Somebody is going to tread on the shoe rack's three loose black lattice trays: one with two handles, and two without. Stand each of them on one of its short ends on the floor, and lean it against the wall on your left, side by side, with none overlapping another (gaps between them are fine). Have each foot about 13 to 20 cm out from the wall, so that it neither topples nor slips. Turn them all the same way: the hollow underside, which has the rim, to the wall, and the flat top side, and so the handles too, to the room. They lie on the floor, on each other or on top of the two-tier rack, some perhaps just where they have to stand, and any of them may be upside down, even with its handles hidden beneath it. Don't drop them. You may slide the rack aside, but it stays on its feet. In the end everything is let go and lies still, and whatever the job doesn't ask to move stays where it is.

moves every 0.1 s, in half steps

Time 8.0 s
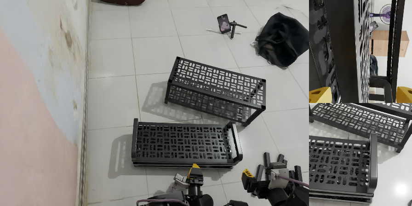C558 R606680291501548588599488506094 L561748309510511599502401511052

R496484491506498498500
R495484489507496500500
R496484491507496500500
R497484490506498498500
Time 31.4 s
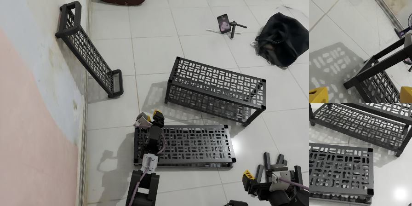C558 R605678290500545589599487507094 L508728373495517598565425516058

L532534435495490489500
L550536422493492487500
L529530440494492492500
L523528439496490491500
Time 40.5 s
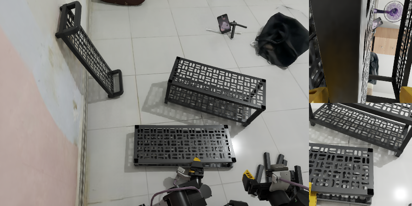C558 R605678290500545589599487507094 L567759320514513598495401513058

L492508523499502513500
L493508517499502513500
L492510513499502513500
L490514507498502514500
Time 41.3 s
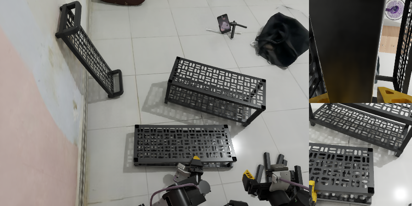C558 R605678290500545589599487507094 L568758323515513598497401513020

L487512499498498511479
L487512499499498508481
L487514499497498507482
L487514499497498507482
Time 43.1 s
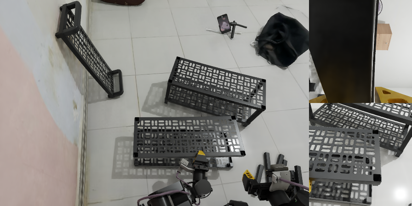C558 R605678290500545589599487507094 L568735324516499599498400500017

L483490497501496509490
L483490497503496508490
L483488497503496508490
L483488497503496508490
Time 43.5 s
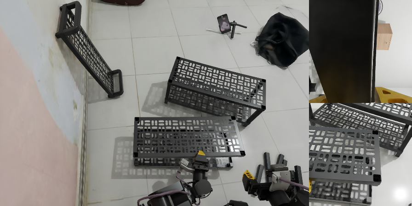C558 R605678290500545589599487507094 L568735324516499599498400500017

L483490497503496508490
L483490497503496508490
L483490497502496506490
L483490497502496506490
L483490497502496506490
L483490497502496506490
L483490497502496506490
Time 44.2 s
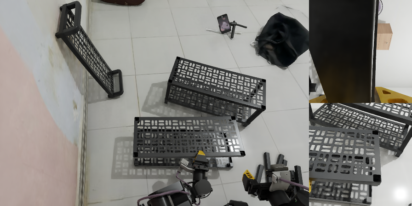C558 R605678290500545589599487507094 L568735324516499599499400499017

L483490497502496506490
L483492497502496506490
L487496499502496506490
L492502499
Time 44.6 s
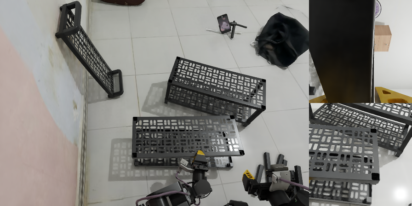C558 R605678290500545589599487507094 L567733323514498599500400498017

L494502499
L494502499
L496502498
L497502500
L497502500
hold
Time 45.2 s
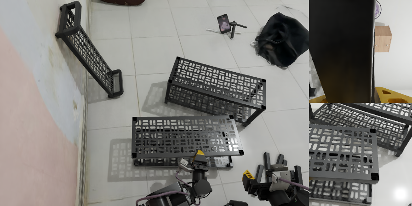C558 R605678290500545589599487507094 L566733323514498599501400498017

R496504483500500500460 L493500500
R492506469500500497460 L488498504501500504490
R482514444501498492460 L479492505500502507490
R472514429502494489473 L473486510500502510490
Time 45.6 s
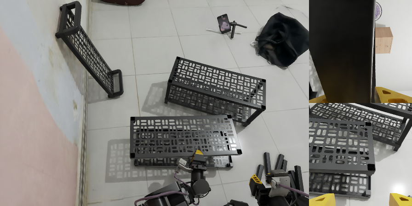C558 R604681284503547588599486504037 L564733324512499599503400499017

R469510439503490488485 L479488508500502510490
R456514448500486486500 L477488509501504512490
R446528452493486483500 L473490510500506517490
R439534455500482480500 L465486513500506520490
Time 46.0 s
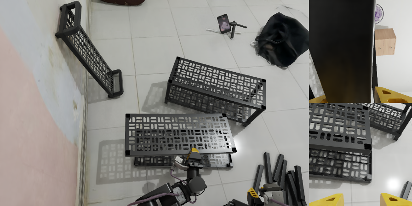C558 R599685274505550587598480505029 L558730326511500599510401499017

R451518473507480483500 L480488510500506514490
R467510489505482489500 L497494502500508507490
R484510502498488497500 L509504499499508506490
R492510506496494501500 L509506499499506506490
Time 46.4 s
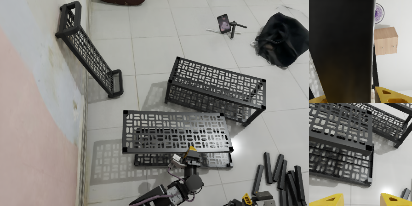C558 R595685271503545589596473511029 L556729327512500599513401499017

R493512505496496501500 L504504499
R495512503494496502500 L504504499
R495510503494496502500 L504504499
R495510503494496502500 L504504499
R495510503 L504504499
R495510503 L504504499
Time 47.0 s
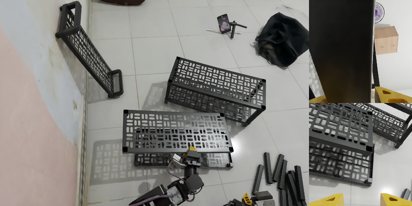C558 R595686271502545589596473511029 L556729327512500599514401499016

R495510503 L504504499
R496508505 L503504500
R498508504
R498508504
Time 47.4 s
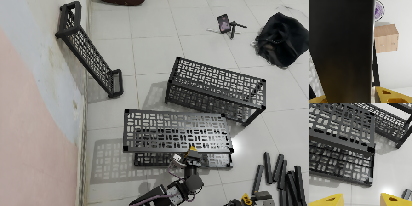C558 R594686271502546589596473512029 L556729327514500599515401498016

R498508504
R498508504
R498508504
R498508504
R498506504
R497502502
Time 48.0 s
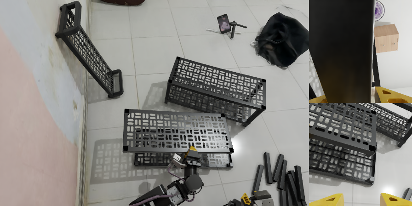C558 R594687271501547588596474513029 L556729327514501599515401499016

R500502503
hold
hold
L500502500
L500500500
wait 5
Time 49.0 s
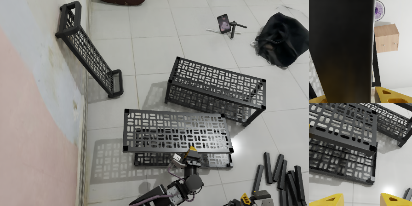C558 R594687271501547588596474513029 L556729327514501599515401499016

hold
hold
hold
R500500500
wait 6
L486492505501500504490
L474486511501500509490
R508490519497498500500 L448476517503500518490
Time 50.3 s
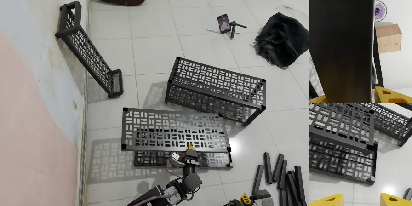C558 R594687272500547588596474513029 L553729328513502599519402500016

R519482540493496497500 L434470520503500525490
R519482540495496496500 L452476515502502520490
R523476553495494493500 L456474514503504522490
R523472557499492491500 L453478516501506526490
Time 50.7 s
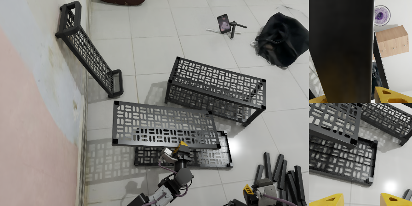C558 R597686278499552585596475516029 L543725332510503599529404500016

R530470570496490491500 L438476520501504529490
R532474576496488491500 L435466519505502528490
R532474573497488490500 L440462519505502528490
R530474570499488488500 L443464521505504531490
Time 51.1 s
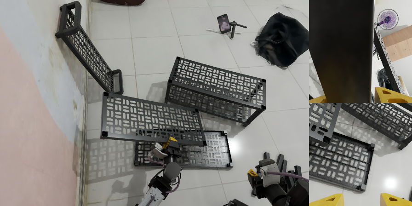C558 R604684293496559581594475523029 L528722336506506600545411503016

R530478570499488488500 L445460522504504529490
R531482571499488488500 L446450524507504527490
R533484570499490488500 L450436526510504527490
R531488571499488488500 L450422530513504525490
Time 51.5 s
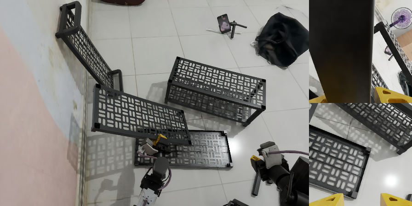C558 R610684307492564577592475530029 L515721339502512599560420508016

R528490571499486488500 L452414532514504527490
R526492570500486490500 L449414532514504527490
R517494572502482489500 L448416530513504528490
R508496573503478490500 L447416528511504529490
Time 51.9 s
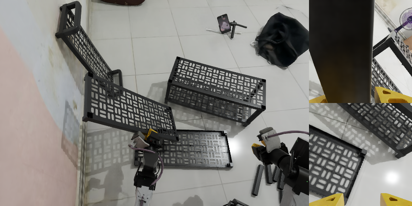C558 R616688318490568572590476536029 L504717344498513599569428511016

R502498572503474490500 L447414528511504529490
R492502572503472490500 L445414530512504531490
R481506573501470492500 L443418531512504531490
R474502570504468492500 L443426531508504531490
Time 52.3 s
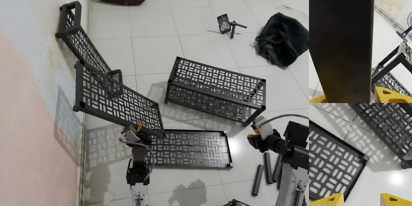C558 R616695333480574564583478551029 L490709347493512599580441513016

R467504568504468492500 L440436530506504533490
R462510567504468492500 L439438529504506534490
R456510566505466494500 L437438528504506534490
R451512562504468495500 L437444525504506534490
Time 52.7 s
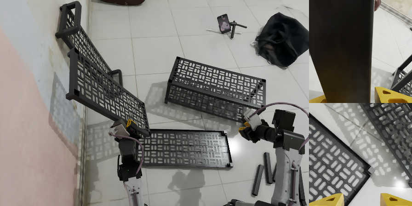C558 R612702343473577558575480563029 L478706350489515598587453516016

R446512558504468495500 L437450525503508535490
R442512556505468497500 L434458525501508536490
R461496538509476496500 L461460521504508527490
R458498535508476497500 L462468520504508527490
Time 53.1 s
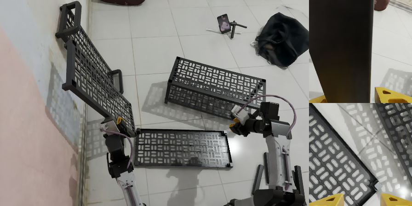C558 R604710352465580548564483575029 L465705352487517598593468518017

R449502539508474497500 L453474521503508528490
R436514548506470498500 L432478522500506532490
R453506534506478498500 L452474519502506523490
R453504531507478500500 L466470517503508522490
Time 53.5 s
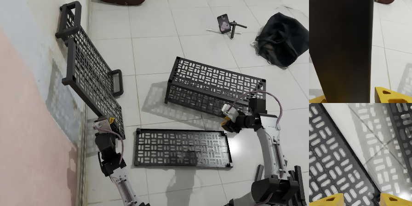C558 R597717356460582541555486582029 L456709353485521597596479519017

R444504532509476499500 L473468517505510521490
R432518539506470498500 L463476517503508522490
R449508529504478499500 L472476515503506515490
R451510528507478500500 L479478522507504507490
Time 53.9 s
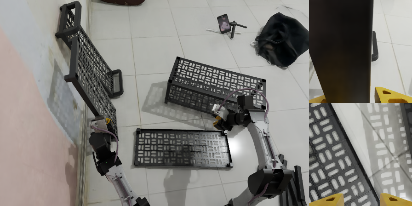C558 R589724360456584533544488589029 L450711353486523596598488517017

R445510530507476500500 L484478529511506502490
R430520530506472501500 L480484534512504496490
R447510523506478501500 L484480526509504496490
R449514522506480501500 L484482526510502493490
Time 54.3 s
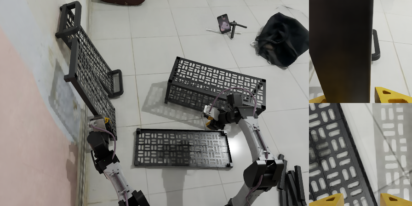C558 R581731363453585525534491594029 L448714356487523596598487516017

R444514525506478501500 L481478528513502493490
R433528526504474502500 L477482533513502491490
R448518520506480501500 L483480527510502490490
R452520519506480501500 L483482527510502490490
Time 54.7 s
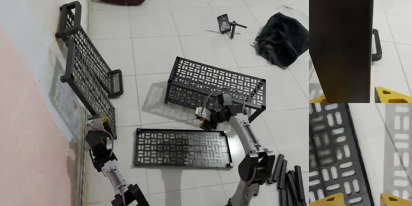C558 R573739365452586517524495597029 L446717358487523597597484516017

R451522520506478501500 L479480530513502491490
R440540523504474502500 L476484535513502491490
R451526518504480502500 L483482527510502490490
R457526516504482502500 L490476520510502493490
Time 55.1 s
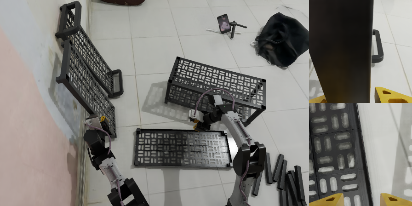C558 R567749365451587508514499599029 L443720361488522597597481516017

R462520520505484504500 L494468516509502496490
R461528521505484504500 L494470516510502497490
R461528518502484503500 L494468516510502497490
R467512516505486504500 L494470516510502497490
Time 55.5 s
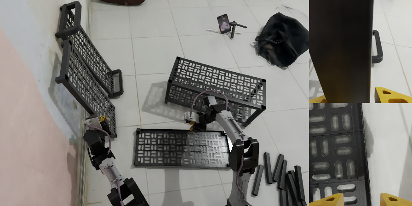C558 R564756366451587503509501600029 L443720361488521597597481516017

R474504516508488504500 L494470516508502497490
R478500513508490504500 L494470516509502499490
R479502515506492505500 L494470516509502499490
R479502515505492504500 L494470516509502499490
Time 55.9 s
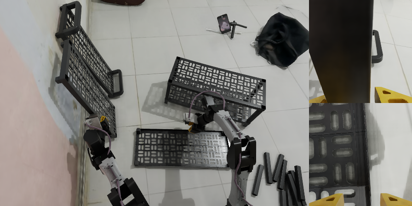C558 R563760367451587500505503600029 L443720361488522597597480516017

R477500516505492504500 L494470516509502499490
R477496516508492504500 L494470516509502499490
R479496512506492505500 L494468516509502499490
R479496512505494504500 L494468516509502499490
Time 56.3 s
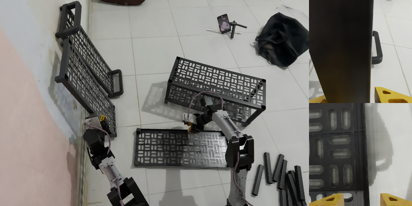C558 R562763367451587499504504600029 L443719361489521597597480516017

R480492514508494504500 L497474512509502499490
R482488513508496504500 L497478510508502497490
R482482513508496504500 L499480508506500498490
R484482512508496504500 L497482507506500498490
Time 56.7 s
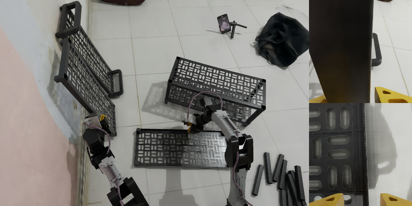C558 R562764367451587498503504600029 L443718362489520597597480515017

R484482512508496504500 L496482508506500498490
R483482510508496504500 L496482508506500498490
R484484512508496504500 L496482508506500498490
R484482512508496504500 L496482508
R483482510508496504500 L496482508
R484482512508496504500 L497484507
R483482510508496504500 L499488506
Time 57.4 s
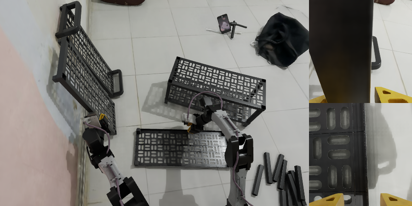C558 R562764367451587498503504600029 L442716362489518598597479515017

R483482510508496504500 L500494503
R483482510508496504500 L501496502
R484482512508496504500 L501496502
R483484510508496504500 L501496502
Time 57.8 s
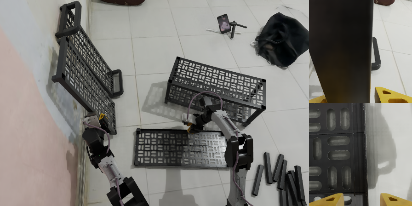C558 R562764367451587498503504600029 L442716362489518598597479515017

R485484510507496503500 L501496502
R488484511507498503500 L501496502
R488484511505498504500
R490486510505498504500
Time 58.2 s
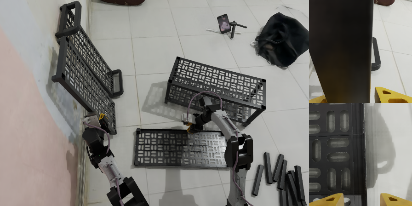C558 R561763368451587499502503600029 L442716363489518598597479515017

R490486510505498504500
R490488507
R490488507
R490488507
R490488507
R490488507
R480512507 L494520512498502497490
R471536504 L488542521497502492490
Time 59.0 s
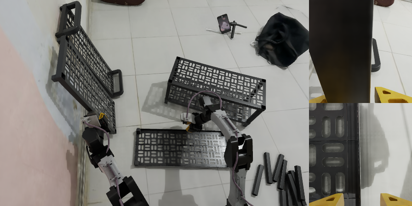C558 R559763370449586502501498600029 L442716364489517598597479514017

R469558495 L485546523497502492490
R475576479489502498500 L487544517496500491490
R488578477485504496500 L489530508500500493490
R499568478488506497500 L490524503501500494490
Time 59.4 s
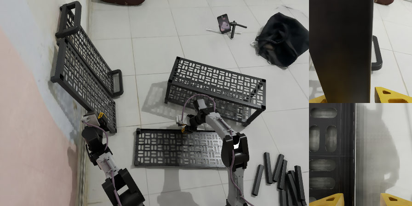C558 R554771370449586503499496600029 L440722367491517598596476513017

R506554484490506497500 L490526497498500494490
R508544484490506497500 L491528494497498492490
R507542485490504497500 L495530493494498492490
R507544485490504497500 L497536492491498491490
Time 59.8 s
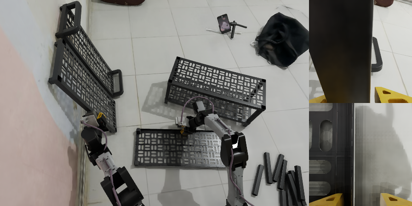C558 R554775370449586503499496600029 L439722367491516598596474513017

R508538484489504495500 L501548492487498492540
R509530481489504495500 L506562491483498490540
R507524483490504497471 L505562489483498490529
R507524483490504497471 L505560489483498490500
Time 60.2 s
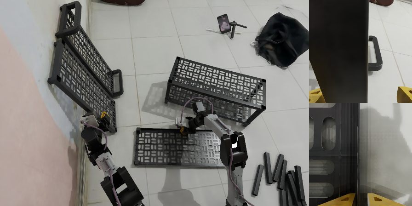C558 R554776370448586502499497600008 L439723367491517598596474513053

R508524484490504497492 L507558475484498492500
R510522486492502496500 L509556461486498490500
R510522486492502496500 L515552438487498492500
R510522486492502496500 L519544420488498494500
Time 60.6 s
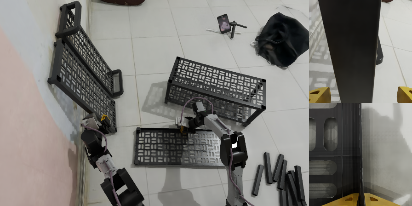C558 R554777370448586502500498600003 L439725363491519598595472514053

R510502486492502496498 L521526416493498497500
R508480484492502496498 L523522419
R508452487495502496498 L521532443492500496500
R506428498 L518544463489502495500
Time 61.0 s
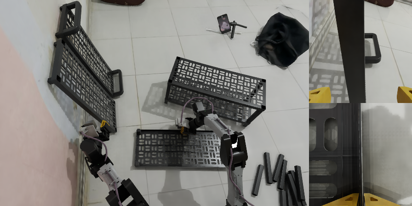C558 R554776368449586498500502600003 L440721355490516598595474514053

R505418507 L515552477488502494500
R501410512510502500498 L511552477488500494500
R498410511511502502498 L509552479488498494500
R499410508511502505498 L509552479487498492500
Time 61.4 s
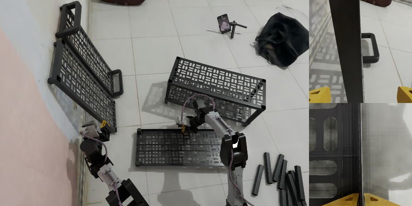C558 R555771367452587495500505600003 L441721354491515598596474513053

R497412510512502503498 L509552479487498492500
R497418510511502505498 L509552479487498492500
R499422508511502505498 L509552479487498492500
R497424507511502505498 L509552479487498492500
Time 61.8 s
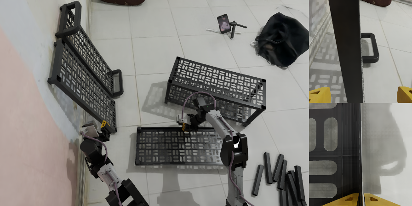C558 R555766368451587496500505600003 L441722354491516598596474513053

R498426504511502505498 L509552479487498492500
R498424504511504505498 L507542483488498494500
R499426506511504505498 L503524490493498497500
R498432504511504505498 L501508494
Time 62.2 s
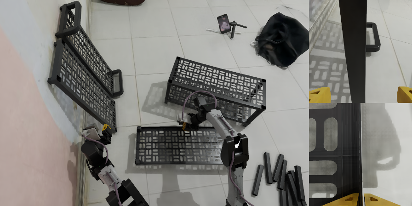C558 R555764368451587496500504600003 L442727352492521597595472514053

R499438506510504503498 L499504496
R498442504508504504498 L500506497
R498442504508504504498 L500506497
R498446504508504504498 L500506497
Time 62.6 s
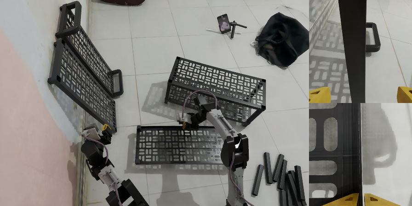C558 R555763368451587497500503600003 L442727352492521597595472514053

R498446501508504504498 L500506497
R498446501508504504498 L499506496
R498446501508504504498 L499506496
R498448501508504504498 L500504497
R498446501508504504498 L500504497
R498452501505504504498 L500504497
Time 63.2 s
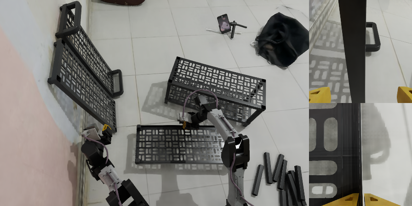C558 R555761368451587498500502600003 L442727352492521597595472514053

R498462501 L500504497
R498468501
R498468501
R498470501 L499504498
R498470501 L499504498
R498470501
R498470501
R498470501
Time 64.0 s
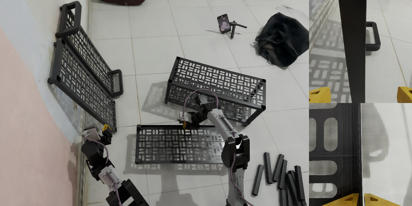C558 R555760368451587498500502600003 L443728352492521597595472514053

R498472501
R498474501
R498482501
R498492501
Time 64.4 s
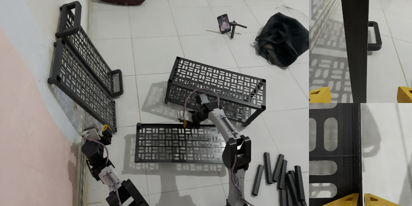C558 R555757369450587500501500600003 L442728352491521597595472515053

R500496500
R499496498
R500492500 L508496497501502504516
R498490501501504502498 L514492495501506509516
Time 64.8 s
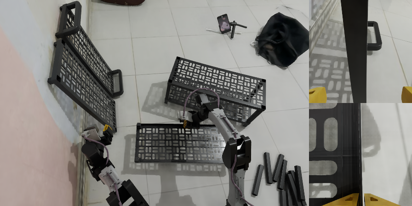C558 R555757369450587500501500600003 L442728351491521597595472515061

R500482503501510502498 L525486490504510519509
R500478503501514502498 L533482488504514527500
R501474504500516503498 L548478485506520535500
R502476503500518503498 L554472483507522541500
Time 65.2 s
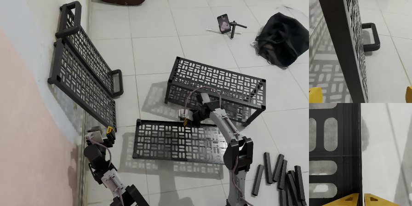C558 R555752369449586504506499600003 L446725348492518598598486511067

R504480502498520501498 L563472485508526546500
R506480501498522501498 L566474485509528547500
R508482497496522501498 L567476484509528547500
R507486495496524501498 L569480483508528546500
